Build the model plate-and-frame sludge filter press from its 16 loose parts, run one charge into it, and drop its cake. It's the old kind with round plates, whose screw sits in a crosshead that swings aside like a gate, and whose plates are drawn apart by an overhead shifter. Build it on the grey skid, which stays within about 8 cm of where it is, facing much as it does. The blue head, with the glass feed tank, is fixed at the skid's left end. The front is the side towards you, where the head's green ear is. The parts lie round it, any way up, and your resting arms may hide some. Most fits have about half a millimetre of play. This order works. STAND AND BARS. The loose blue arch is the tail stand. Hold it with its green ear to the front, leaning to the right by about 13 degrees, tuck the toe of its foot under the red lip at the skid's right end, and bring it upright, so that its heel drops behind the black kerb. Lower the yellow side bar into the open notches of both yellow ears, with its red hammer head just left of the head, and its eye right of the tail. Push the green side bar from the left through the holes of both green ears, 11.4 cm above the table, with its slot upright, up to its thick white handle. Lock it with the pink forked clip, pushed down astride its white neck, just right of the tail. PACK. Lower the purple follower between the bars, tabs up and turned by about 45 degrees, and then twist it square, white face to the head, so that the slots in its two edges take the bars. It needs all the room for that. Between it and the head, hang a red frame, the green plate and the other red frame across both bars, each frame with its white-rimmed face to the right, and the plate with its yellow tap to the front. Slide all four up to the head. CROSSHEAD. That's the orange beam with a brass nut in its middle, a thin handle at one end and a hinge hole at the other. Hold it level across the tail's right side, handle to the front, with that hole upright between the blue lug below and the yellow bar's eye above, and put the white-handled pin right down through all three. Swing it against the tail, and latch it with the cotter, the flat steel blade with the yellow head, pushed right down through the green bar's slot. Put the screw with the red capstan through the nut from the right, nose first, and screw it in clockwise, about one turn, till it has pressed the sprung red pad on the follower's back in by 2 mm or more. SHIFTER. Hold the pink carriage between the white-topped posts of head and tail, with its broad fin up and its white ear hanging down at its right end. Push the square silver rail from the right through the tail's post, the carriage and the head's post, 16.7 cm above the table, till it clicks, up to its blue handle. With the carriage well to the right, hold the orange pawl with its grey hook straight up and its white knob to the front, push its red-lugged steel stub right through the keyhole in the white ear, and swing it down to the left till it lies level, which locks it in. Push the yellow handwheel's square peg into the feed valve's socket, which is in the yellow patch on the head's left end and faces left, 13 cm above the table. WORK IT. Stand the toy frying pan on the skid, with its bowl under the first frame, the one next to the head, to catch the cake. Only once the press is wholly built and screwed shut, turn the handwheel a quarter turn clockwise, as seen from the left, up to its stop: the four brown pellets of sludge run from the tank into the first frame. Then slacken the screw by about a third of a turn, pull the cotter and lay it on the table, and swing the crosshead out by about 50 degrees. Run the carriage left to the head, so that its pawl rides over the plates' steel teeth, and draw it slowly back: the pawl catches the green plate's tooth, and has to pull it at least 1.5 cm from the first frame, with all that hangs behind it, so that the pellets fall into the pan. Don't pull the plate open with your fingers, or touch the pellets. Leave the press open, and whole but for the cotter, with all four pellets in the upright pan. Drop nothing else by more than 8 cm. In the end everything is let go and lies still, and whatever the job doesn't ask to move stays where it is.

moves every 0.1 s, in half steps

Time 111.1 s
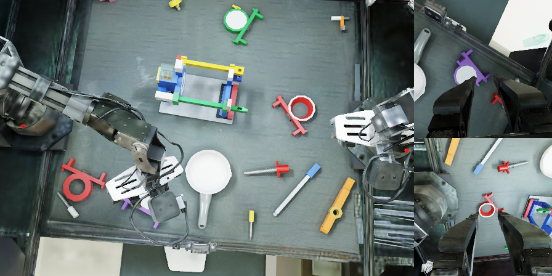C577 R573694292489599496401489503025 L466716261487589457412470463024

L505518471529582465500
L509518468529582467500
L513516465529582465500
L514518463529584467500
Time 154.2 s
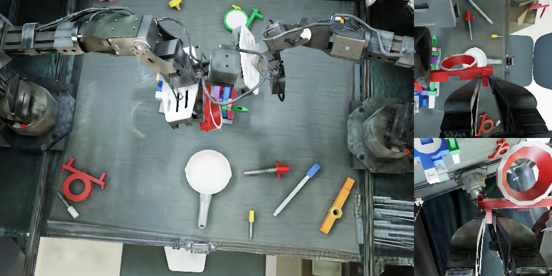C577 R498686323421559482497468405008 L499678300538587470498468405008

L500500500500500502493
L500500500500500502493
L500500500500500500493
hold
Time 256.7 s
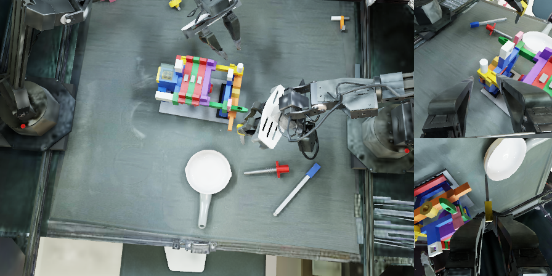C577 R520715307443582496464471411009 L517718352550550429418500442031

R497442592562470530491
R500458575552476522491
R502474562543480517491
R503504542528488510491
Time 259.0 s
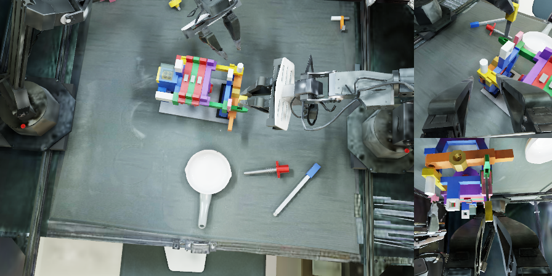C577 R521710321430570512484500401009 L517718352550550429418500442031

R502500500494500501491
R502500500
R500502500
R500504500
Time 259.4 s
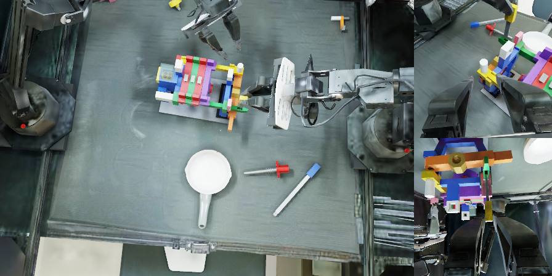C577 R521711321430570510484498401009 L517718352550550429418500442031

R500504500
R500506498
R500506498
R500506500
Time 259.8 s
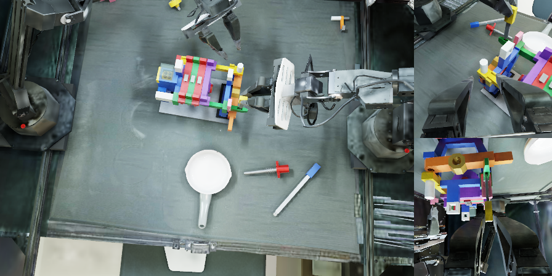C577 R521712321429570510484498401009 L517718352550550429418500442031

R500508498
R500506498
R502508498
R502508498
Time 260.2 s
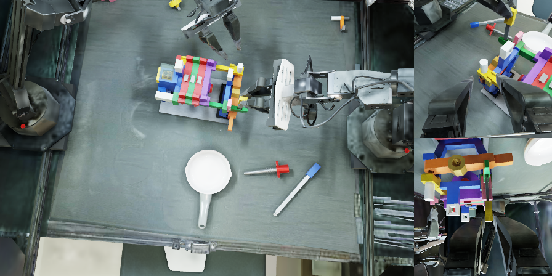C577 R521713321429570510484498401009 L517718352550550429418500442031

R504508497
R502510498
R502508498
R502512498
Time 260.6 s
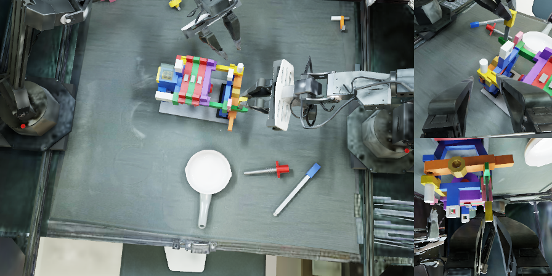C577 R521714321429569511484498401009 L517718352550550429418500442031

R502510498
R500514498
R498518498
R498518498
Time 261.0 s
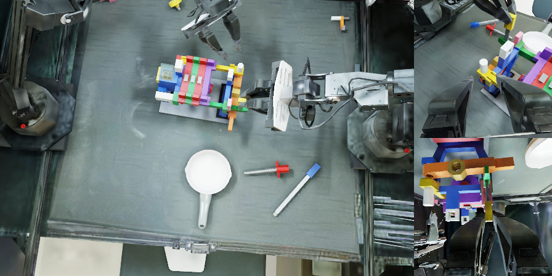C577 R520716321429570510484499401009 L517718352550550429418500442031

R500518498
R500520498
R500514498
R502516498
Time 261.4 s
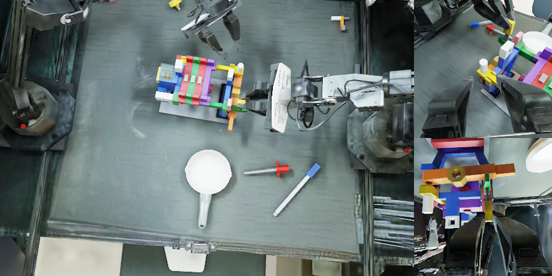C577 R520718321429570510484499401009 L517718352550550429418500442031

R500516498
R500514498
R500514498
R500512498
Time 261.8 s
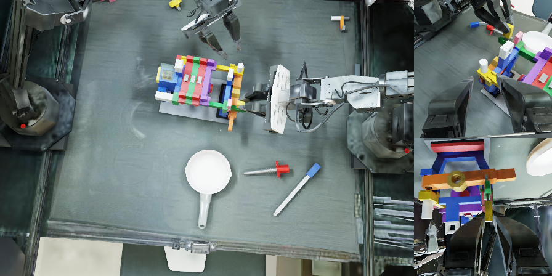C577 R520721321429570510484499401009 L517718352550550429418500442031

R502512498
R502514498
R502512498
R502510498
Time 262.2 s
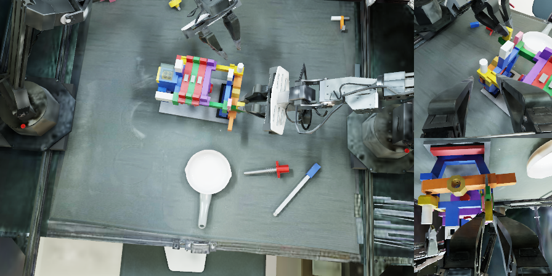C577 R520723321429570510484498401009 L517718352550550429418500442031

R500506498
R499504496
R500504498
hold
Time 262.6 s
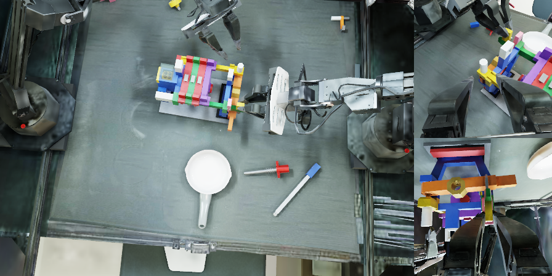C577 R520724321429570510484498401009 L517718352550550429418500442031

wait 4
R502500498498500500519
R502500500498500500519
R500500500500500500515
hold
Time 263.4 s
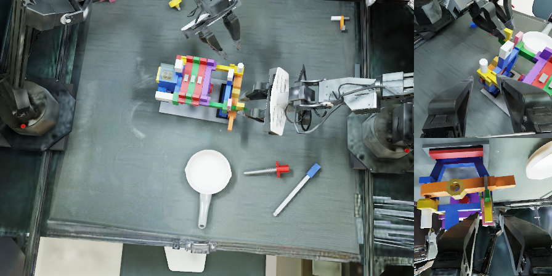C577 R520724321429570510484497401027 L517718352550550429418500442031

hold
hold
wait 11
R516482497500500500508
R532468495500500500508
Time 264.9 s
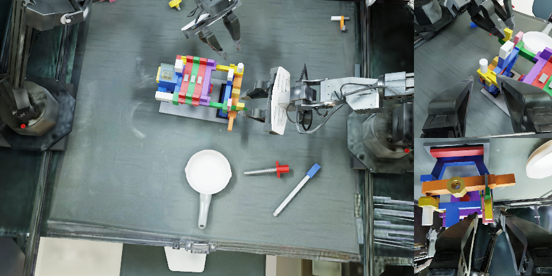C577 R522722321429570510484498401032 L517718352550550429418500442031

R538470486487510496505
R539484477475522494500
R531504467456538491500
R523518456445546487500
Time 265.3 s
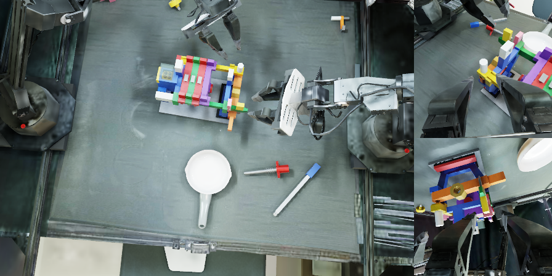C577 R528720318433574508466480408035 L517718352550550429418500442031

R522526452442554483500
R518524452442558483500
R517518453445560485500
R517516455446562483500
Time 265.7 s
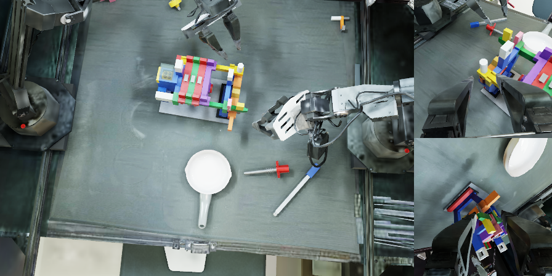C577 R532725310443582503433456440035 L517718352550550429418500442031

R517514455450564482500
R519514456452566482500
R521514456456568481500
R523512458458570479500
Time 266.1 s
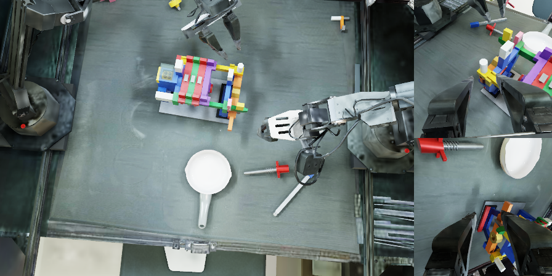C577 R537728304454589500412455489035 L517718352550550429418500442031

R523510458460572478500
R526510459462572478500
R528510459466574477500
R526508459470576477500
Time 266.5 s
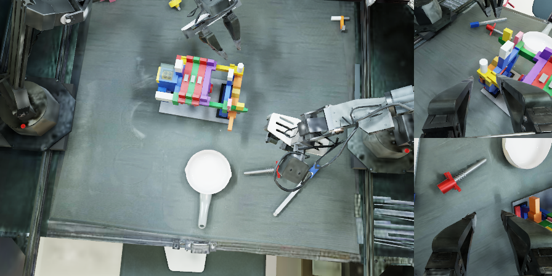C577 R542731298467594497414470541035 L517718352550550429418500442031

R528506459474576478500
R528506461476576478500
R531506465480576477500
R531508467482578477500
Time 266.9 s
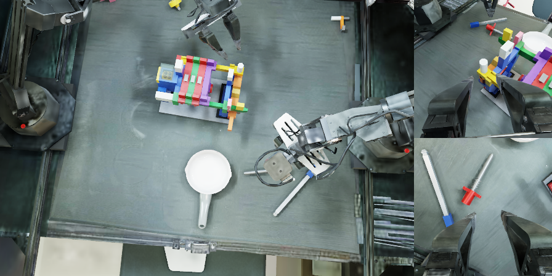C577 R548733293479598497443490581035 L517718352550550429418500442031

R529508469487572480500
R525508469491564481500
R518510475493552485500
R514514477496544488500
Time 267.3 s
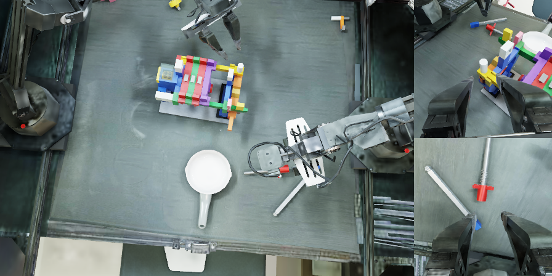C577 R553736289489599498478500598035 L517718352550550429418500442031

R507524483497528494500
R504532487499514496500
R503526493500506498500
R503514495
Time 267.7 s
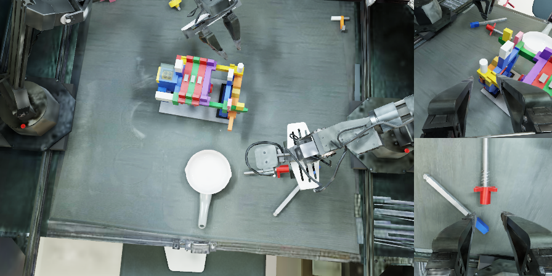C577 R553740288491600498488501599035 L517718352550550429418500442031

R503504495
R505504495
R505504495
R504502497
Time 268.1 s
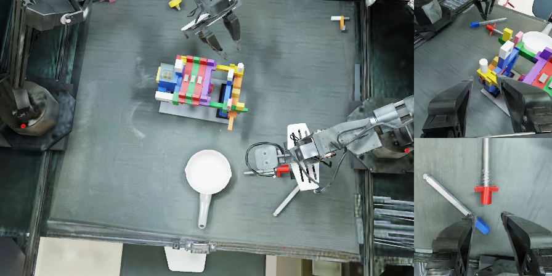C577 R554740287491600498488501599035 L517718352550550429418500442031

hold
hold
R500514498
R498528498
R495540497
